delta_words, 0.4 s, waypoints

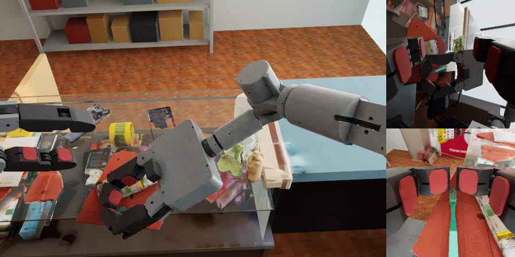R -227 659 391, -84 50 -22, -25 1 97, 2. L -269 516 487, 75 51 42, 55 -83 4, 106. Camera 676, -2 71 71, 100 3 0

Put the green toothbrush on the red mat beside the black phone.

R down 5 tipaway 0 close 2 L right 0
